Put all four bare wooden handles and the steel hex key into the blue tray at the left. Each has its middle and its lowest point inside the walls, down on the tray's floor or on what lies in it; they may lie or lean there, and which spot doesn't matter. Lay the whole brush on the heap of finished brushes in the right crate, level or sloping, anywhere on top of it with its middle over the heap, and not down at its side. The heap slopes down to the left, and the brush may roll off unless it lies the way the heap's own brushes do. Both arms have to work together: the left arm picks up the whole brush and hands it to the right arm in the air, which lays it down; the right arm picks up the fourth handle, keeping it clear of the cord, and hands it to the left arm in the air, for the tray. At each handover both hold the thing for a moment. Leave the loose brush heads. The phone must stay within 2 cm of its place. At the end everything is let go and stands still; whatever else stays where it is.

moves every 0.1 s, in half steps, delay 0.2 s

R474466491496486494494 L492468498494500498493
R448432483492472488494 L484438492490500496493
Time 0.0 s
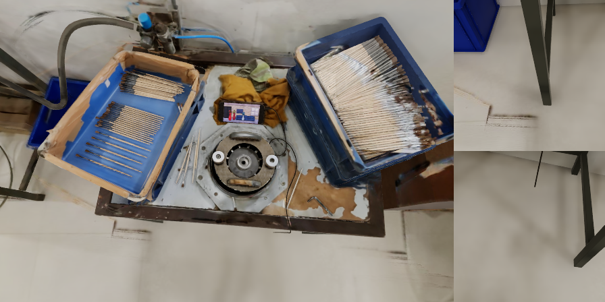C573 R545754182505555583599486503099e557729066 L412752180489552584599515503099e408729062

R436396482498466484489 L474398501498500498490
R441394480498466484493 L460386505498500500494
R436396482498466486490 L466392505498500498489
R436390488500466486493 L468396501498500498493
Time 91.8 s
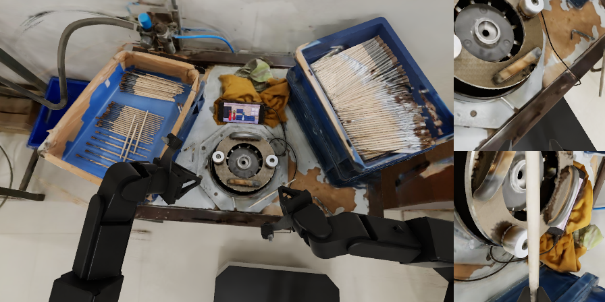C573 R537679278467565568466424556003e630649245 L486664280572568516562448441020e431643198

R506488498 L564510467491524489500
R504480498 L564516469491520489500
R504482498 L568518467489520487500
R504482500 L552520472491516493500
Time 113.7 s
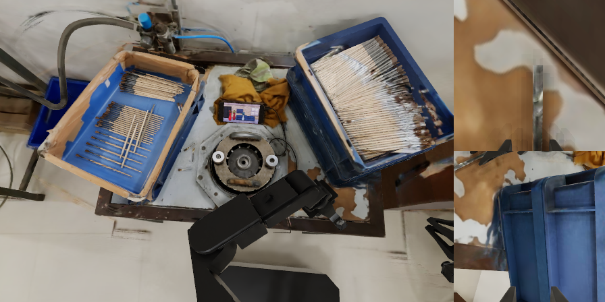C573 R615659257457571556483433572020e698634190 L579721273550587495431536437020e491666247

L480510503
L482510501
L482510503
L500500500500500500500
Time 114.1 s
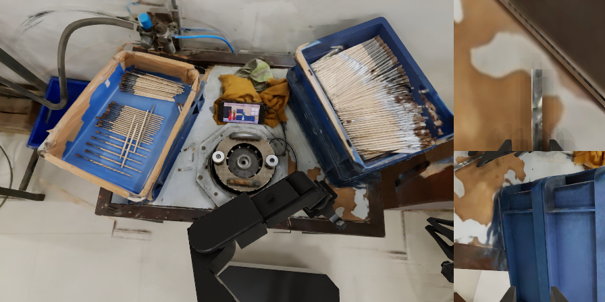C573 R615659257457571556483433572020e698634190 L580722273550586494431536437020e491665248

hold
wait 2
L496506498500500500491
L496514498500500500491
L496512500500500500491
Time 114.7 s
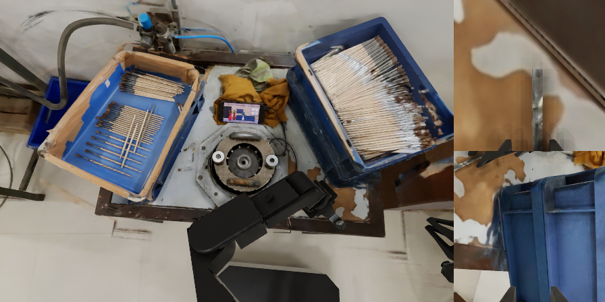C573 R615659257457571556483433572020e698634190 L580722273550586494431536437017e491665248

L496512498
L496510498498500500491
L496510496498500500493
L494510498498498502495
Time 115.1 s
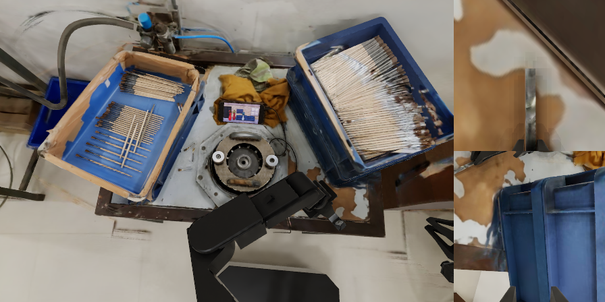C573 R615659257457571555483433572020e698634190 L580723273551586495431537438006e491665248

L494510498498498502495
L496510498498498500495
L496510498
L494510496
L494510496
L494510496
L494510496
L494510496
L494510496
L496510496
L498508496
L498488496
L496466498
L476430496
L460400497
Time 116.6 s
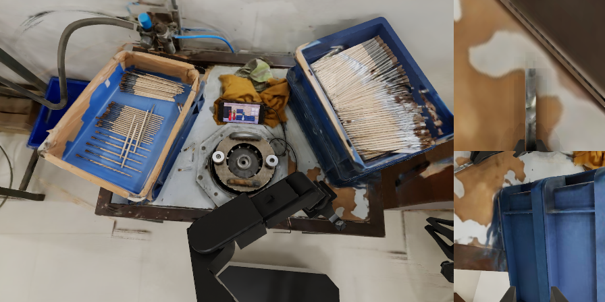C573 R615659257457571555483433572020e698634190 L579722271549587492431533436006e488663247

L434380509508490495495
L422384510508480497495e408420478
L414402504506472498495e403420467
L408414499504466502495
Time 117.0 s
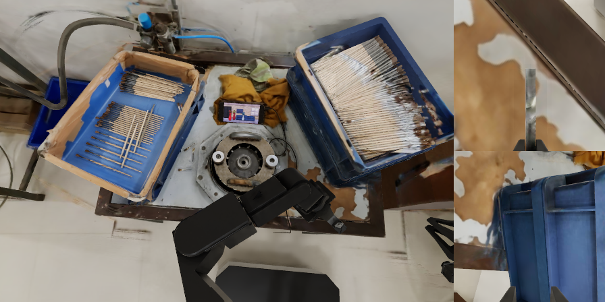C573 R615659257457571556483433573020e698634190 L570705270551586495437534430006e479656245

L407420495502464502495
L413420490502466502495
L413420494504466500495
L409424494504466500495
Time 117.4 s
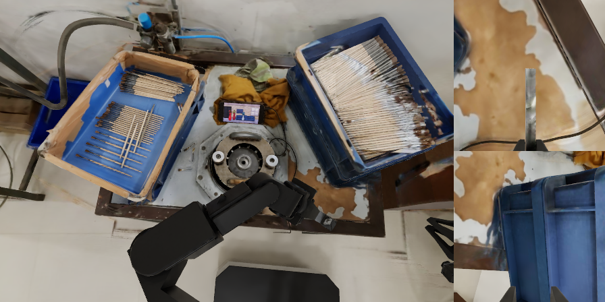C573 R615659257457571556483433573020e698634190 L553690270550586508459531415006e462643237

L415440496502470500495
L426450499504474500495
L438458498502476498495
L434462501502476498495
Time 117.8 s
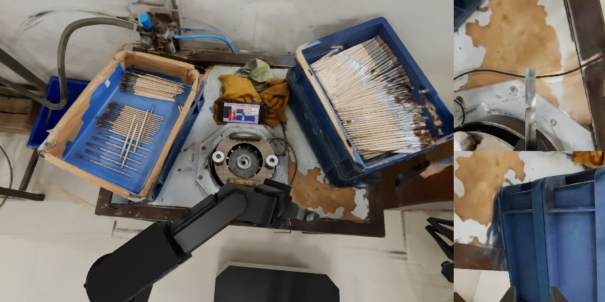C573 R615659257457571556483433572020e698634190 L536680271547586519480531407006e449635225

L430462505502474498495
L430464505500474498495
L430466507502476500495e464498450
L428468509502476500495e466502450
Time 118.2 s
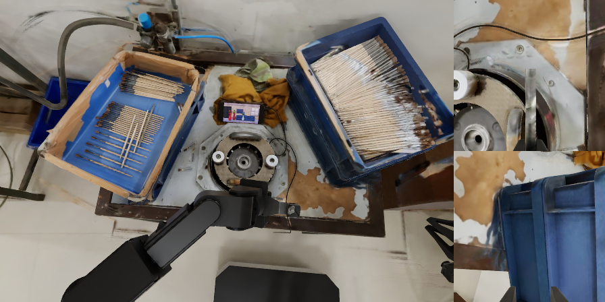C573 R615659257457571556483433572020e698634190 L523675272543587526498529404006e441633216

L431466511502474494495
L425470513502472496495
L421470516502470496495
L421466518502470498495
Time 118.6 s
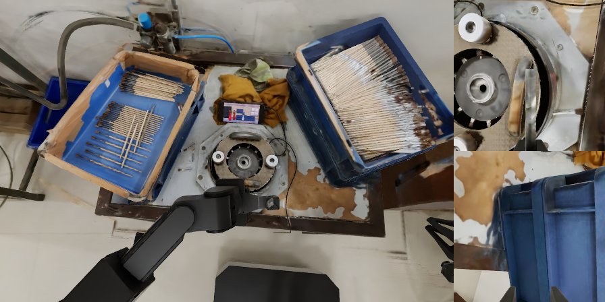C573 R615659257457571556483433572020e698634190 L510672273537588531513528405006e436633208

L421462520504470498495
L421460522504470496495
L421464518504470496495
L419466522504470498495
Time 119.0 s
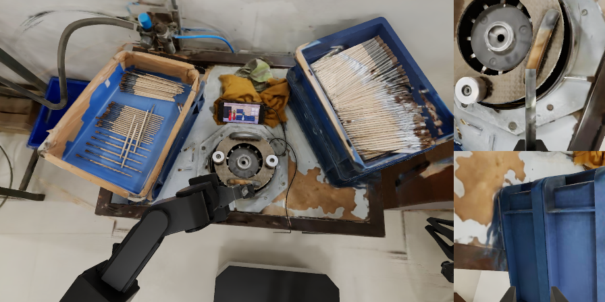C573 R615659257457571556483433572020e698634190 L496670276531588535531526409006e432632201

L419466522504470498495
L421466524504470496495
L419470524504470496495
L420472526504470496495
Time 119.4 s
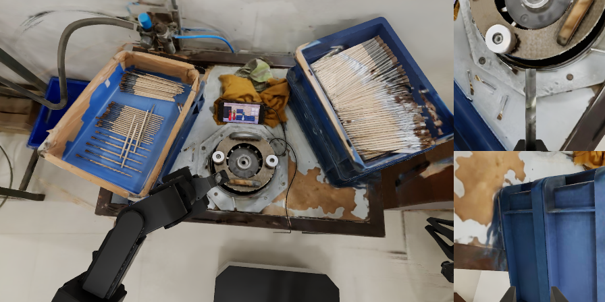C573 R615659257457571556483433572020e698634190 L480668280522589540550525417006e430631196

L420472526504470498495
L418472528504470498495
L418476528504468498495
L416478528504468498495
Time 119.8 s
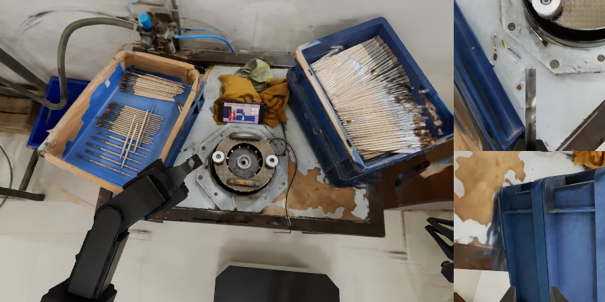C573 R615659257457571556483433572020e698634190 L467667285515589542565523428006e430631194

L416478526504470498495
L414478528504468498495
L418478528504470498495
L422480530502472500495
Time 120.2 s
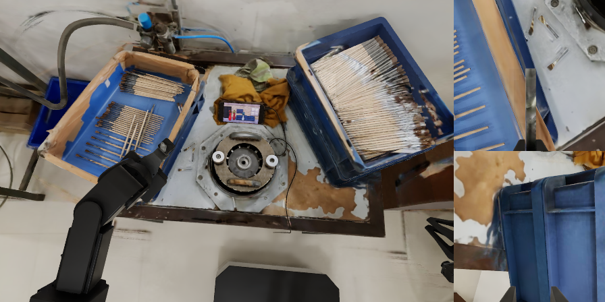C573 R615659257457571556483433572020e698634190 L453666289508590543577522440006e430631194

L424480529502470500495
L434478535504472498495
L436482535504474498495
L432484535502472500495
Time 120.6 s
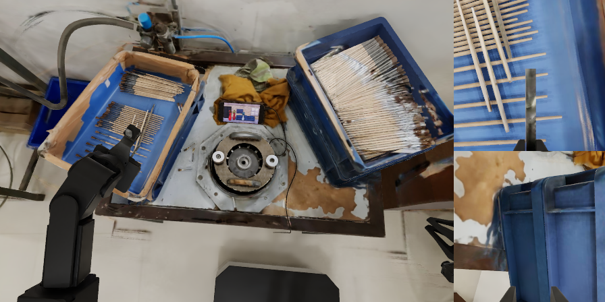C573 R615659257457571556483433572020e698634190 L438666293499590543587522457006e431631196

L436486533502472500495
L444500534502476498495
L446516536502480498495
L456520529502484500495
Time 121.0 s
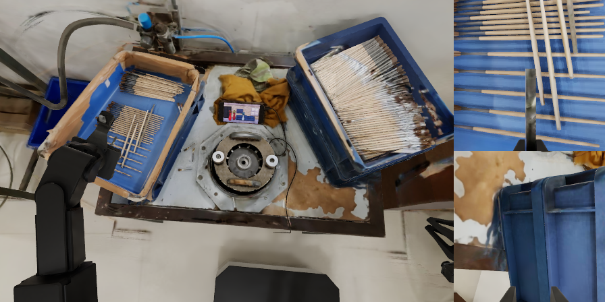C573 R615659257457571556483433572020e698634190 L425666298491591541594522473006e433630201

L475536522500490500495
L491550519
L497552518
L499540516
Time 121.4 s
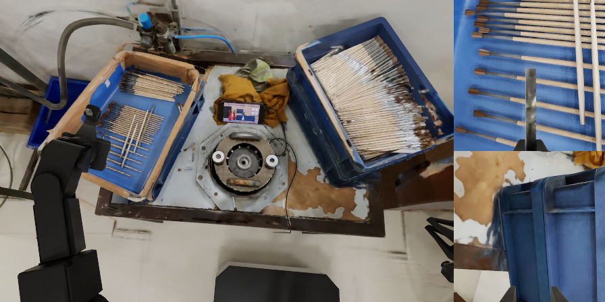C573 R615659257457571556483433572020e698634190 L418674303488590541596521481006e435631206

L499526514
L501522510
L503518508
L505512508
